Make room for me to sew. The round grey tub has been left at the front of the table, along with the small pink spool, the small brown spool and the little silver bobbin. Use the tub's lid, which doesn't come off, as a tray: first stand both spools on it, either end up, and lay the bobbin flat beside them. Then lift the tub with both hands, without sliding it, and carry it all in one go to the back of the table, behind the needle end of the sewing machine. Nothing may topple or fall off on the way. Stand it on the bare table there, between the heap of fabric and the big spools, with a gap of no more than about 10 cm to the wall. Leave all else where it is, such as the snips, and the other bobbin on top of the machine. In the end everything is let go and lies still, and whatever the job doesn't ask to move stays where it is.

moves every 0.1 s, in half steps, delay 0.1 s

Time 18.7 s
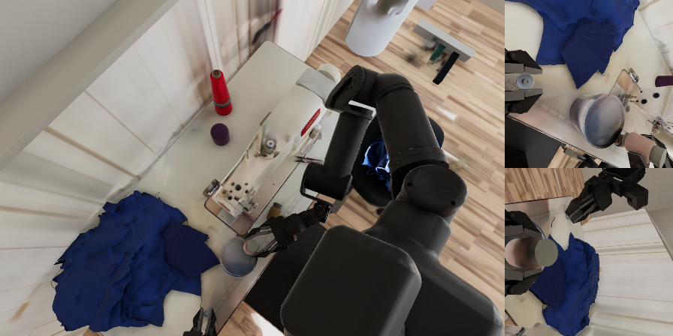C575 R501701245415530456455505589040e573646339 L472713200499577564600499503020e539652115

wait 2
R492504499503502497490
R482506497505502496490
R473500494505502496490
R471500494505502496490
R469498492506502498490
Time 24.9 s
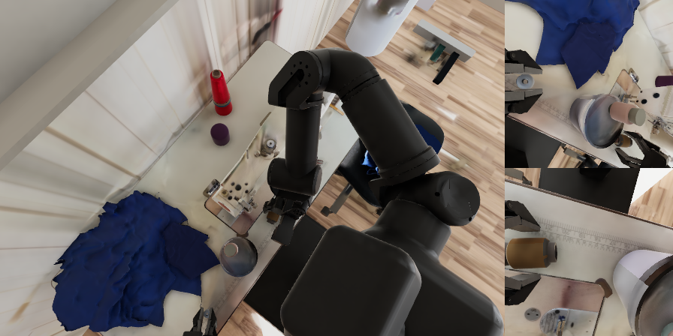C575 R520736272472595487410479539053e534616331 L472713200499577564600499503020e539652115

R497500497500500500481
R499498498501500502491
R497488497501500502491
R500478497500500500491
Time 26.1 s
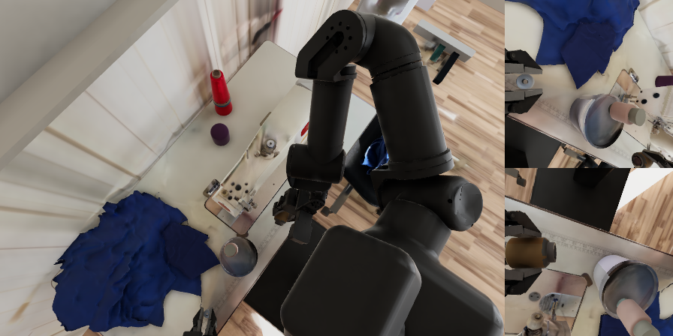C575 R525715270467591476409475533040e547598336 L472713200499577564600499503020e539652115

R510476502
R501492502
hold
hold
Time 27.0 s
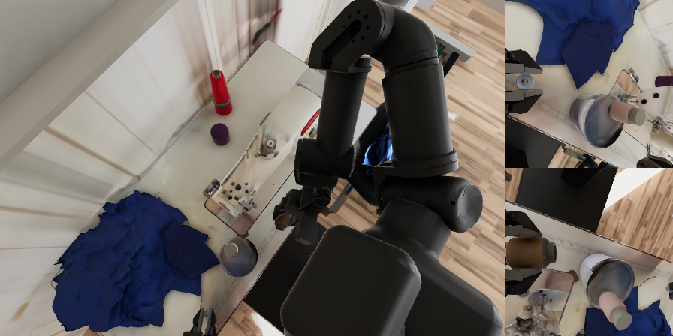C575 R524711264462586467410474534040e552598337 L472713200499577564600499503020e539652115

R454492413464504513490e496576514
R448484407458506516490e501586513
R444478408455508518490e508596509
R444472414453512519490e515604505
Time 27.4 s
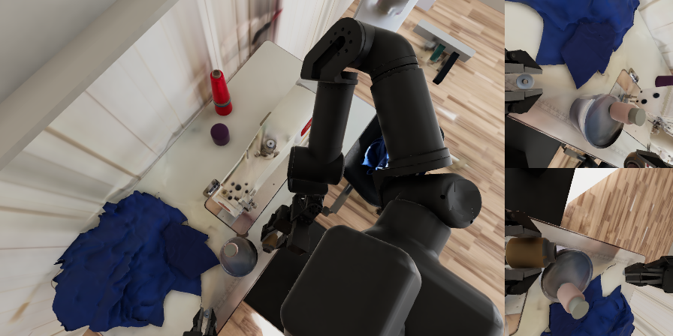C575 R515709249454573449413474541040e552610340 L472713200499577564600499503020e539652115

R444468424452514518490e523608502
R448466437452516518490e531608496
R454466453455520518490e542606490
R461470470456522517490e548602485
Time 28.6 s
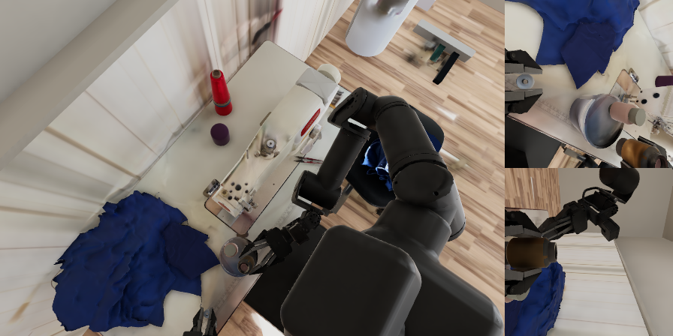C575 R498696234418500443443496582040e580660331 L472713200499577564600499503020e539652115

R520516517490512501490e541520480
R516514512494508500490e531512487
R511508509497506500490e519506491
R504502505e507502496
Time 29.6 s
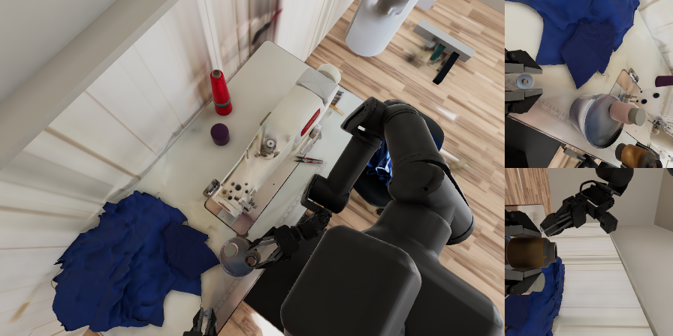C575 R502698237414495450450501587040e588665327 L472713200499577564600499503020e539652115

R489518499494504511490
R486520499492506515490
R486522496492506515490
R486522496493506514490
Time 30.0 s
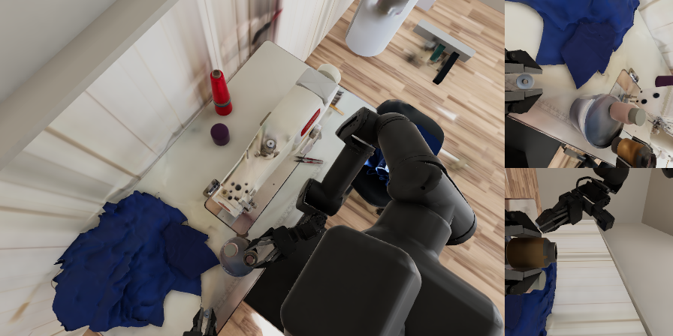C575 R500701237413485453452501588040e584671322 L472713200499577564600499503020e539652115

R487522498495506512490
R490522498497504508490
R494522500
R497522500
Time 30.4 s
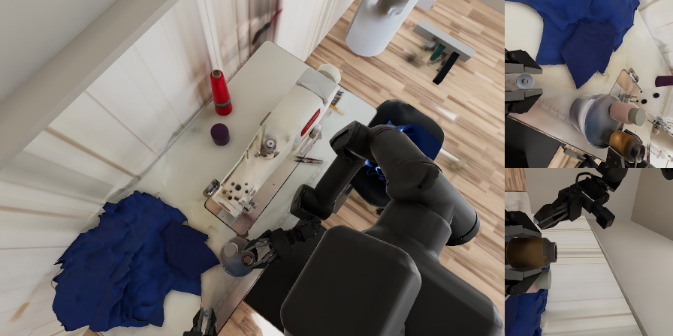C575 R498705236413477456455500589040e581676316 L472713200499577564600499503020e539652115

R498514501
R500508500
R500502500498500501514
R499502498498500501513
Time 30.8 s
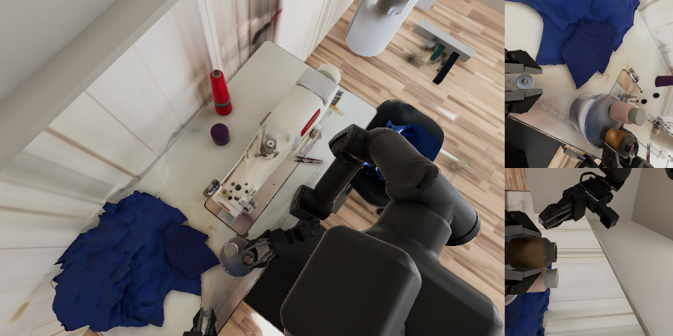C575 R498707237413477456455500589040e580678314 L472713200499577564600499503020e539652115

R497500500500502500511
hold
R508490503
R516482510
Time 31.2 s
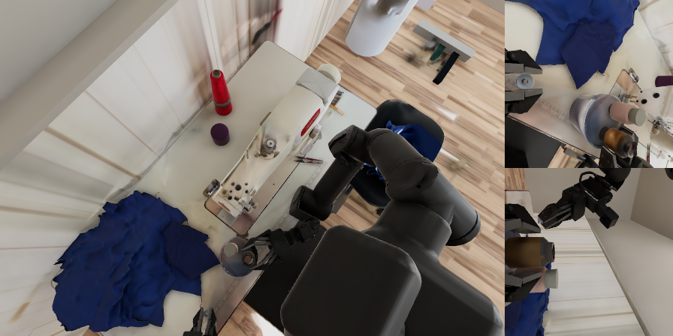C575 R499707236413476457456500590052e581677314 L472713200499577564600499503020e539652115

R531464518500498500500
R542450524500498497500
R541452525502496493508
R534460521502496493508
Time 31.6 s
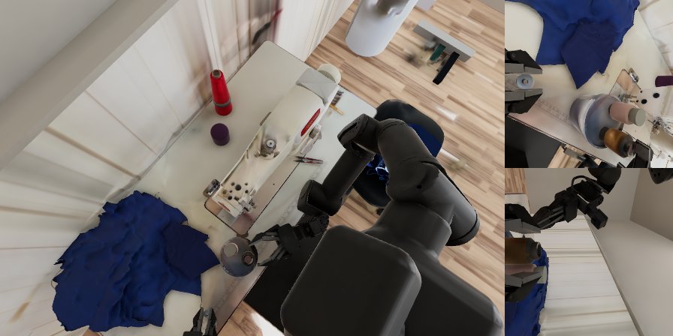C575 R505700240413478456455500589053e587672320 L472713200499577564600499503020e539652115

R518478511500498497506
R507494502
hold
hold
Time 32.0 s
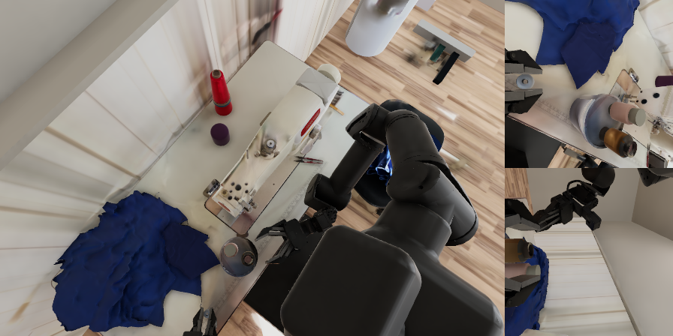C575 R508696242413480455454501589059e591667324 L472713200499577564600499503020e538652115

hold
L504498520502506499490e482510497
L515490569509518498490e445526495
L536478620516532500490e403542495
L557472636517542501490e377544499
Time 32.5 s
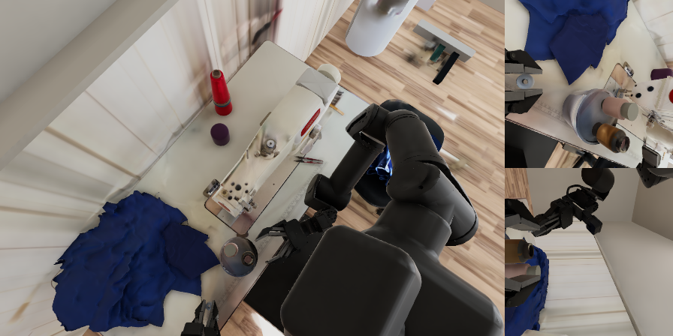C575 R508696242413480455454501589059e591667324 L474712208505575566600498495020e531655115

L571474615511546501490e371532504
L568482578504540502490e385518508
L545490543501526502490e424506508
L520496517501512502490e466502503
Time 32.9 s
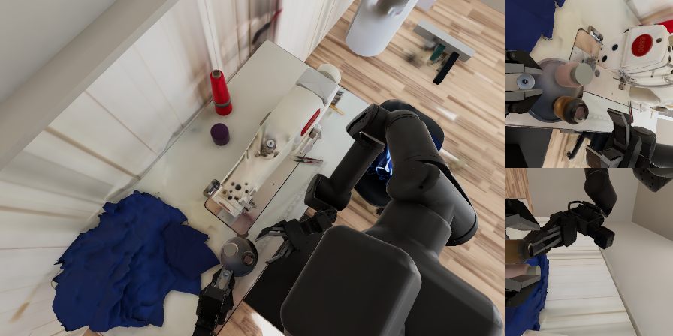C575 R508696242413480455453501589059e591667324 L486709228522571567595499469020e510661115

L504500505
hold
hold
hold
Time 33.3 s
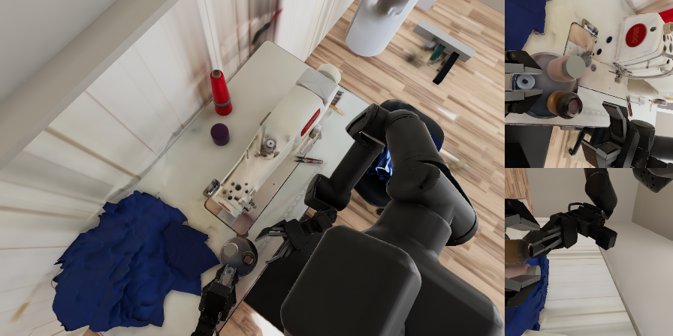C575 R508696242413480455453501588059e591667324 L488708229524570567594500466020e506661116

L504506505496502501490
L505510509494504502490
L506512513494506502490
L506518513493506504490
L502520509495504504490
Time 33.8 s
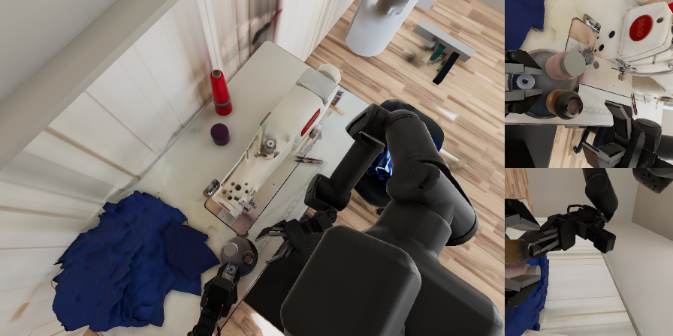C575 R508696242413480455453501588059e591667324 L489711231525573563593500463020e502662117

L501520504
L500516500
L500510500
L500504500500500500514
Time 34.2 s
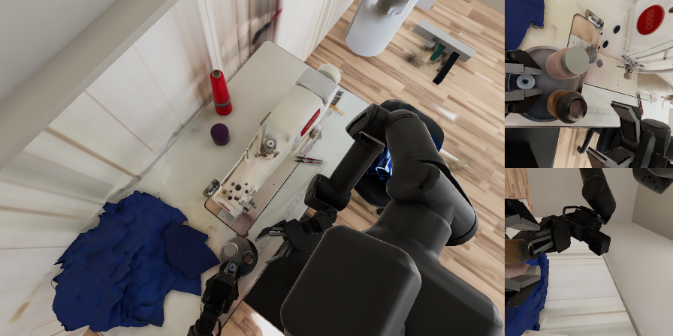C575 R508696242413480455453501588059e591667324 L489714232525574562593500462020e500663118

L500502500500500500511
L500500500500500500508
hold
L496490493
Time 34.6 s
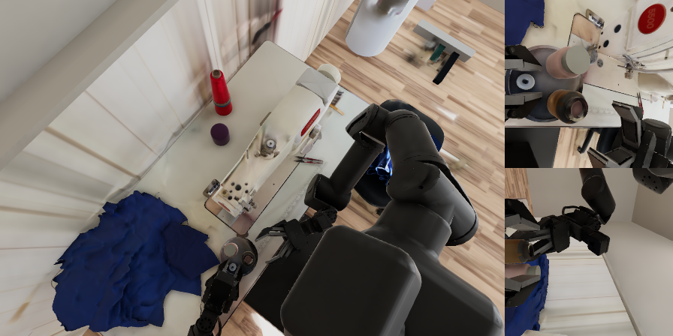C575 R508696242413480455453501588059e591667324 L489714232525574562593500462029e500663118

L493480485
L485464471500500500505
L481452460498502501505
L478454463497504503515
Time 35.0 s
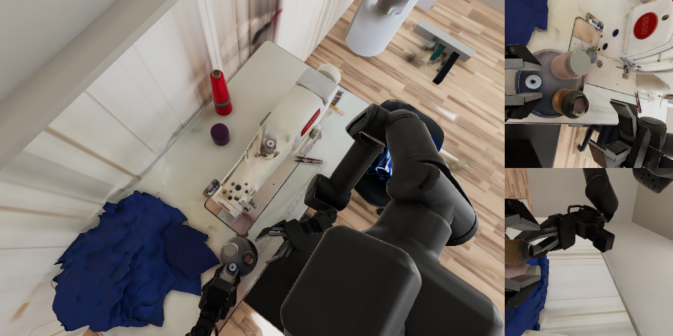C575 R508696242413480455453501588059e591667324 L487709228526574562592500462031e501660116

L479460470497506503513
L487478485498504501509
L493492495
hold
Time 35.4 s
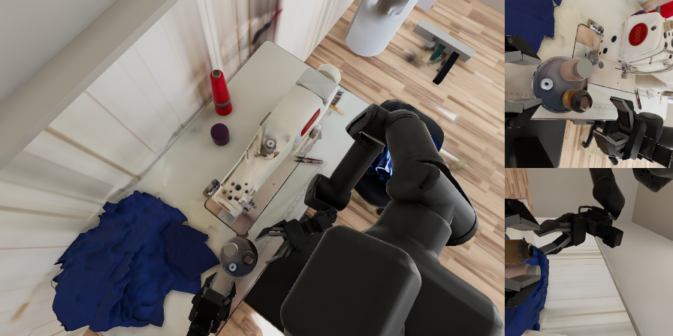C575 R508696242413480455453501588059e591667324 L484703223526576560591500459044e502656113

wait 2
R498504501503500495500 L501504502500504500506
R497508500505500490500 L500508503500508500506
R498516501508500485508 L498516507497512500513
R498522501510500478508 L498522510497516500510
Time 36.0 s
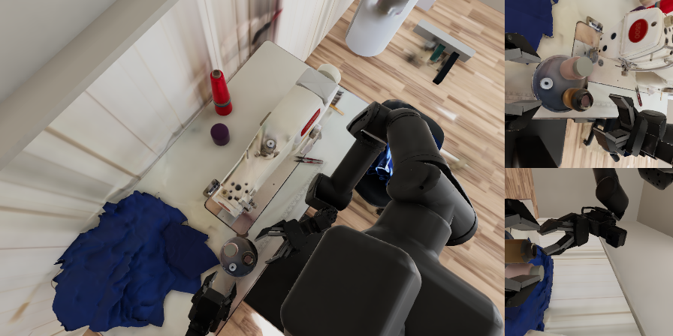C575 R508698242412485454453501588060e591666325 L484704223529576559590500456050e500656114

R497524503510500475512 L498522510498518501515
R496522501513500475508 L498524510497518500511
R496524501513500475511 L498524510497518500516
R497522503512500474507 L496522511498518501511
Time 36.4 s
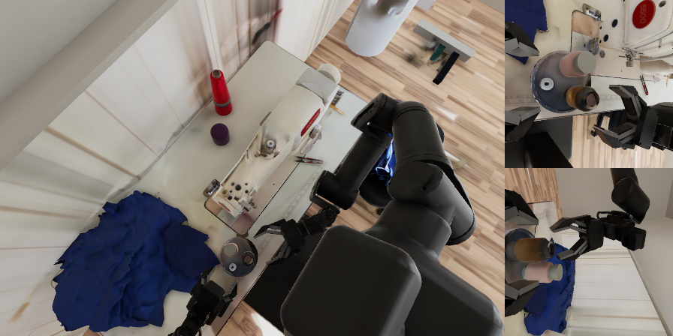C575 R507704242412505454454502589073e593661329 L484709225536577553584499445067e491656116

R497524503512500474510 L497522508500516500514
R496522501513500475507 L495524510500516500510
R496522501513500475510 L495524510500516500513
R496522501513500475507 L495524510500518500508
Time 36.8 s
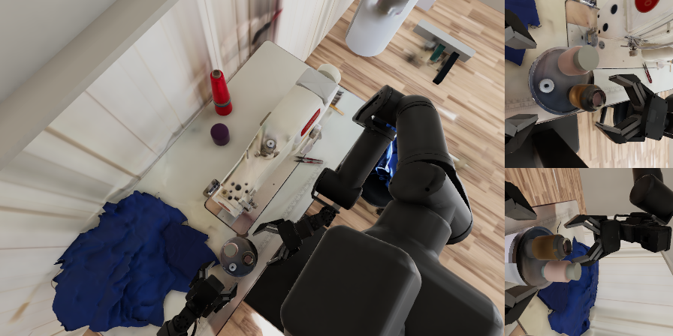C575 R506710243415526455454503589084e594657331 L484713227542577549576499435083e484657120

R496522501513500475508 L497524508502518499510
R494520502514500477505 L495524510502516499507
R491518502514500477507 L495524510503516497508
R490518501514502477505 L496522511505516496505
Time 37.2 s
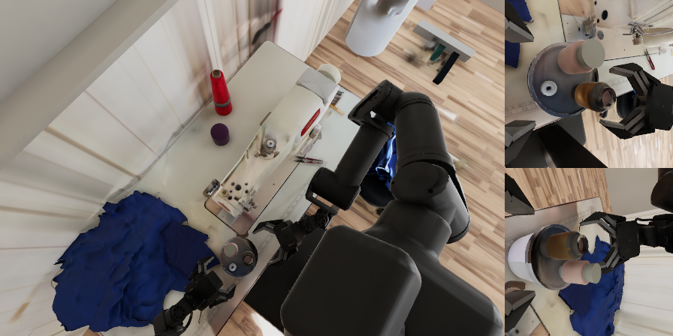C575 R507716243422547459455503589093e591656333 L483718228549576543567499426094e481660124

R490518501514502477506 L496524511505516496506
R492520499514500477500 L496524511505516496505
R490518501514500477506 L496524511503516495507
R489518499514502477505 L495524510503516495505
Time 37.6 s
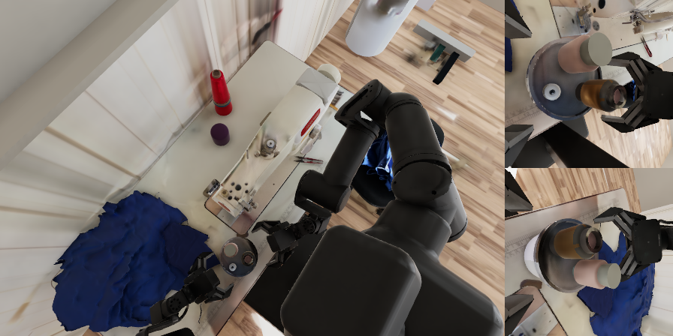C575 R506722243433565465456502590099e583657333 L483722230556573539558499418100e479665129

R487516501513502481506 L499522511505514496505
R487518501512500484500 L503520513503512497500
R482516500509500486500 L511516512503508497500
R478512496506500492500 L513514512503504497500
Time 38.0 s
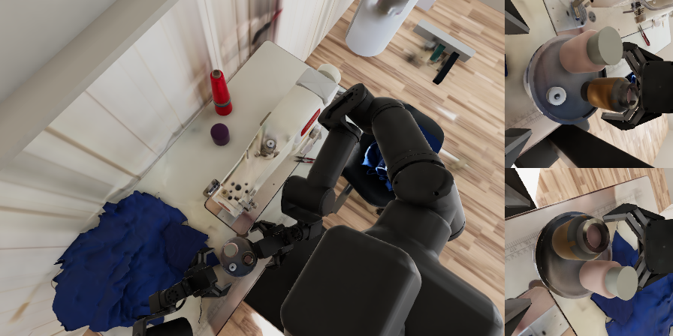C575 R505726243443578472457501590105e573660331 L483726232562570535550500413105e478669134

R476510497 L515512511
R479510494503502497500 L518510511500502497500
R479508494 L516508510
R479508494 L515510511
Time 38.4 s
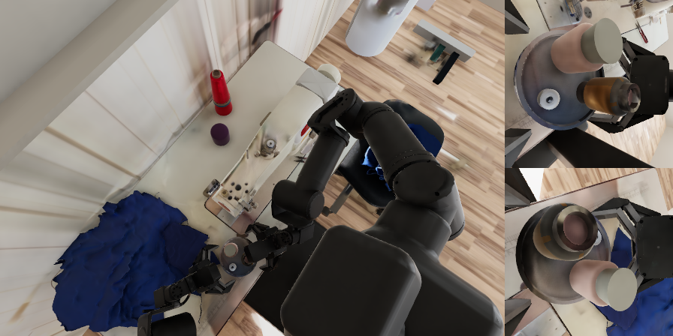C575 R501729241446580474457501590105e567663329 L486728234564569535548500412106e479672136

R482508495 L514508509502502499500
R483508493502500499500 L514508509
R489504496 L511506506
R492502499 L508504506
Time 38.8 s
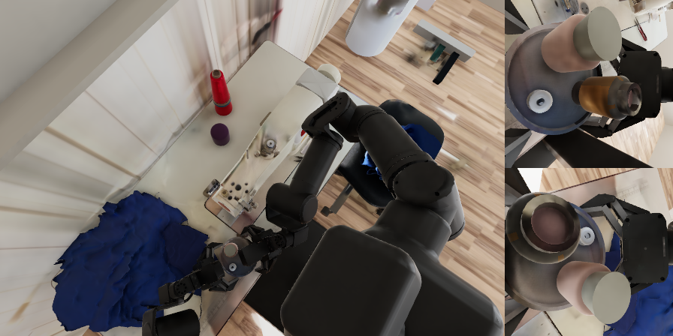C575 R498730240447581474457501590105e564664327 L488730235565568534547500412106e480673137

R494500502502500499493 L504502505500500500493
R496500501502500499493 L503502503500500500493
R494498502501500502484 L501500502500500500484
R497498503500500500488 L501500502500500500487
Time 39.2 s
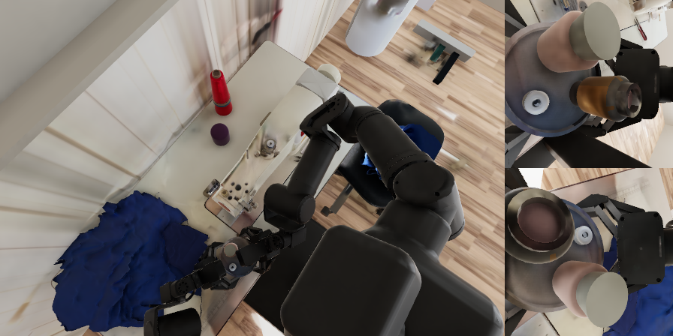C575 R497731240447581475457500590099e562664326 L489730235565568534547500412099e480673138

R500490503500500500492 L501490502500500500491
R498480501500500500492 L501480502500500500493
R497468500501500502492 L500468500502500499493
R496460498 L496462498502500499493
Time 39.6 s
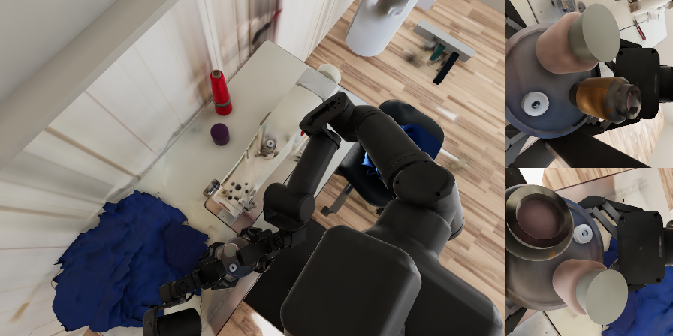C575 R498728240448581475457500590097e562663327 L489728236565568534547500412096e480673137

R489458494 L492460494
R484460490 L486460491
R482462489498498501490 L485464489501498502490
R484464488 L487464488501496502490
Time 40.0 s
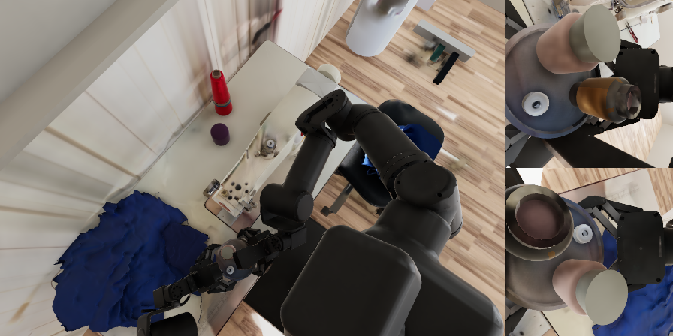C575 R496721239448581475457500590097e559662327 L488721234565568535547500412096e478670135

R489478494 L492478491
R493490498 L496492498
R498496501
hold
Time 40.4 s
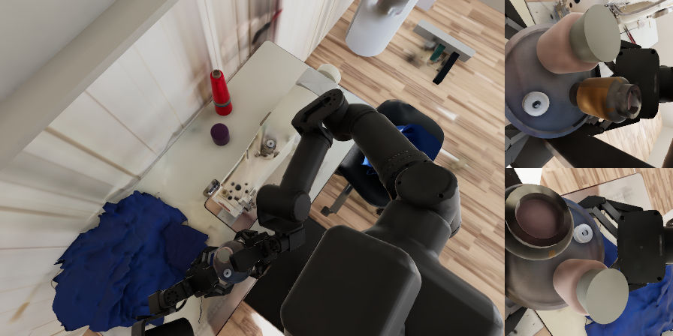C575 R495717237448581474456500590096e556661327 L486717233564568536548500413096e478668133

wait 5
R486490505501498502490 L490490504
R474482507 L477482507
R452466515501496502490 L455466513500496500490
R441456520500494500490 L442456519
R429448525500494503490 L432448522500494500490
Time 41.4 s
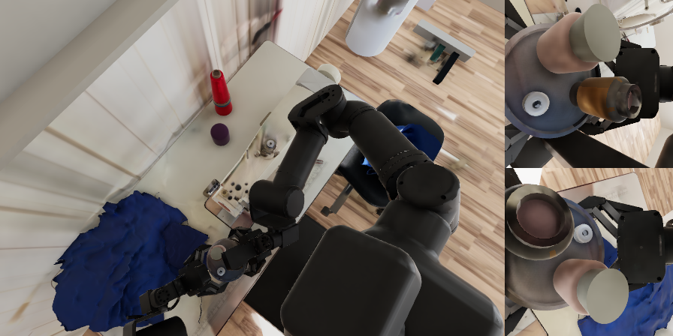C575 R489713239449581473455501589096e552657328 L480713235564568536550500413096e475668135

R426448525501494502490 L430448524
R425446526 L429446525500494500490
R425446526503496503490 L429446525501494502490
R437456523501496504490 L442456522501494502490e463480522
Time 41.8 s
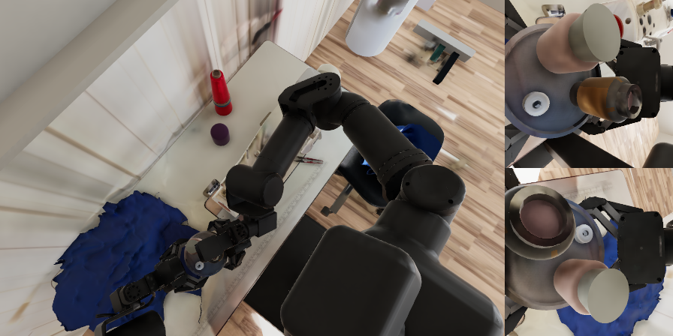C575 R477704243450582471452501588096e545649329 L469704238563568538552500415096e470668140

R450466519501496502490 L455466518e465478515
R465478512500496500490 L469478513500496500490
R472484511 L477484510
R477488510500496500490 L481488511499494498490
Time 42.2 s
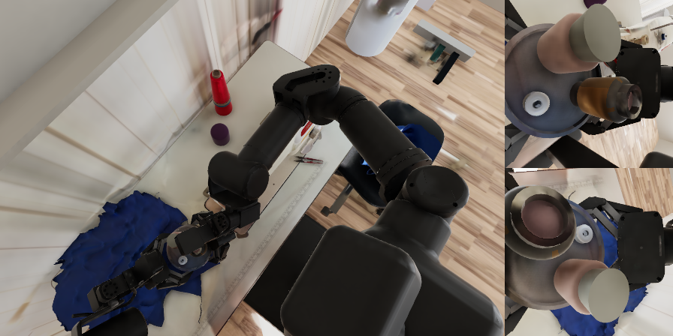C575 R466696248450581470449500586096e540642330 L458696242561568541555501417096e464665144

R475488514500494500490 L479488513499494498490e482486507
R473490515500492500490 L479488516500494500504e481482506
R475490511500494500490 L482488513500494500500
R479492513500492500490 L485492513500494500500
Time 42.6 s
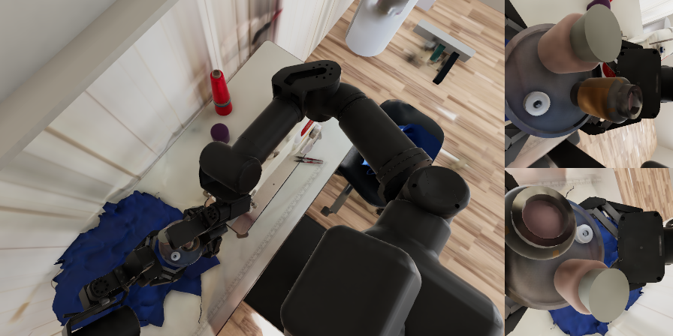C575 R462694250451581468445500584096e538638330 L454694245559568543559500419096e461663145

R479494516500490500490 L485494516500492500500
R479496518500490500490 L485494519502490499500
R479496518500492500490 L486496517502490499500
R480500520500490500490 L487498519500490500500e491496508
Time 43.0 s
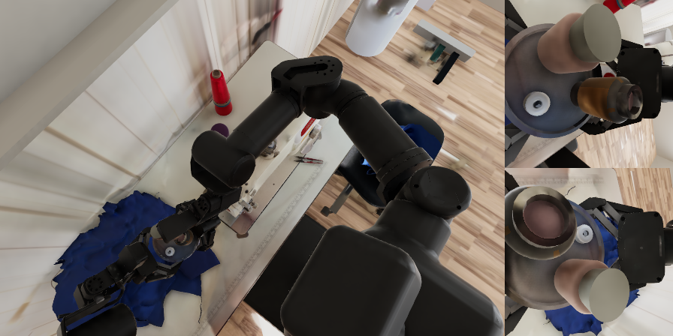C575 R458693254454581465440500580096e537635330 L450693247556568547564500423095e460663147

R479502521500488500490 L487500522500488500500e492496509
R489502512500494500490 L495500512499494498500
R491504511500492500490 L498502513500494497500
R486508517500488500490 L495506518500488497500
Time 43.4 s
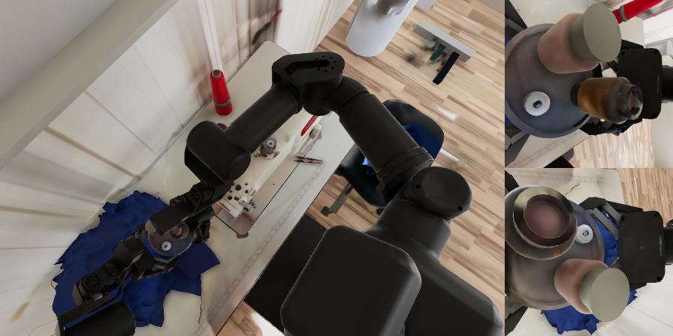C575 R454693257456581462434500576096e537633331 L447693251552569551569500428095e459663148

R492506512500492500490 L496504514502492499500
R492506512500492500490 L498504515500492500500
R488508516499488498490 L495506518500490500500
R491506511499492498490 L498504513500494500500
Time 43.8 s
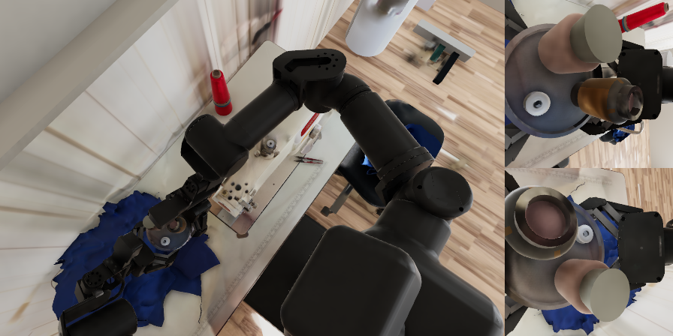C575 R452694261459581459429500571096e537631332 L445694254549568554574500433095e459664149

R492506512500492500490 L499504514502494499500
R489510518500490500490 L496506520502490499500
R489510520500488500490 L494508524499488498500
R487512522500488500490 L494508524499488498500
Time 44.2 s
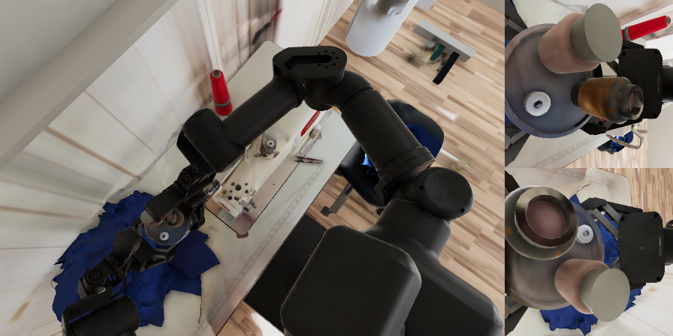C575 R450695265462581456424500566096e537629332 L444695257545568558579500438095e460665151

R490512522499488498490 L495508525502490499500
R490514522499490498490 L498510525502492499500
R493514522499492498490 L498510525500492500500
R491514521500492500490 L498508525500492500500
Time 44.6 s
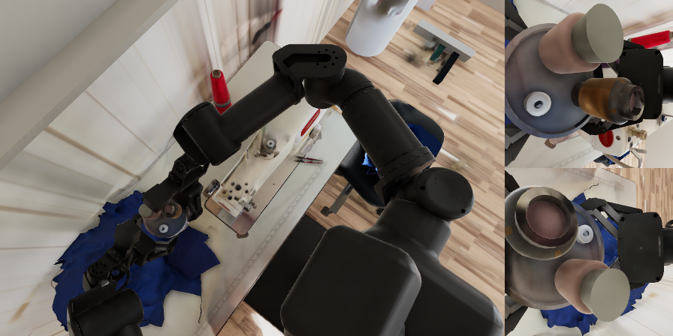C575 R448696269465581453420500560096e537628332 L442697261541568561583500444095e460667154

R493514522500492500490 L498510525502494499500
R494516521500492500490 L500512527502494499500
R496516522499492498490 L502512527500494500500
R496514520499494498490 L503510524499496498500
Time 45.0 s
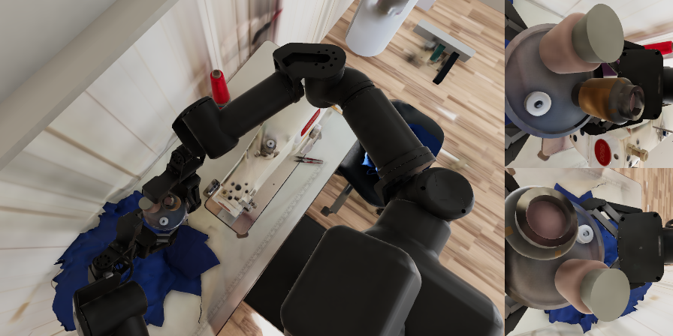C575 R446699275467581451417499555095e538628332 L441699266537568563586500450095e461669157

R496516520499496498490 L501510526502496499500
R497518521500496500490 L502512527
R497518521500496500490 L502514527499496498500
R499518520499496498490 L503512524
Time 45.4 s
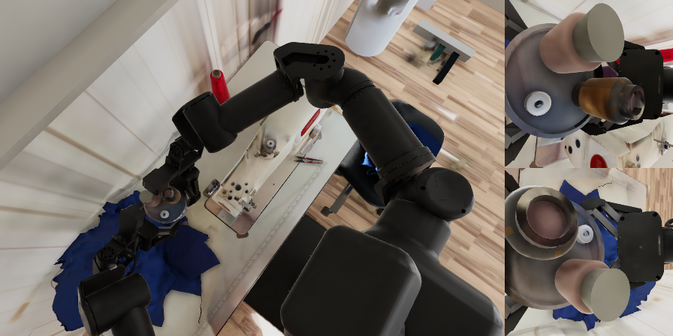C575 R445701280469581450415500552095e538629332 L440702271534568565588501453095e461671161

R499518520499496498490 L504512526
R500520521 L504514526502500499500
R501520520500496500490 L505516527502498499500
R502518517 L505514524
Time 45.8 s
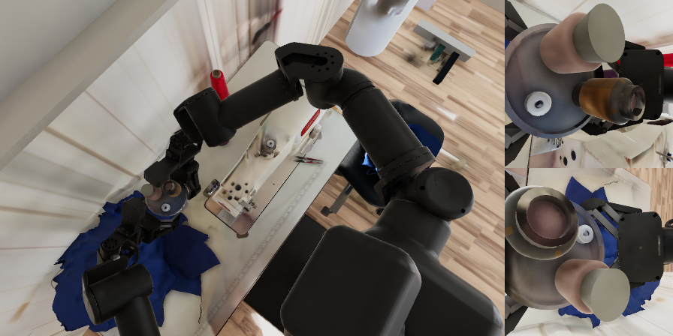C575 R444704284470581449414500551095e538630332 L439704275533568565589500455094e461672166

R502518517 L505514524
R501520520 L505514524
R503522521 L505516527
R502520517 L507514523
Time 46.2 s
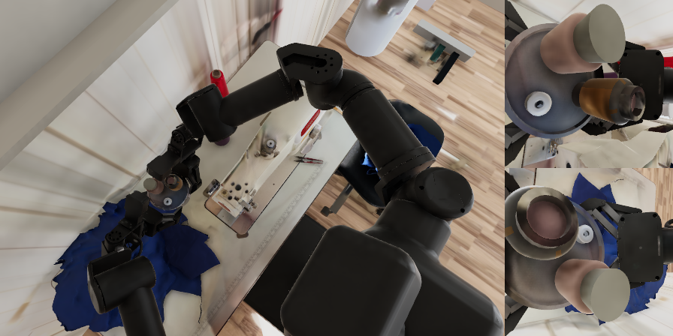C575 R444707289470581449413499550095e539631332 L439707280533568566589500455094e461673170

R503518519 L508514525
R503520519 L507514526
R503522521 L508516527
R504518517 L507514523
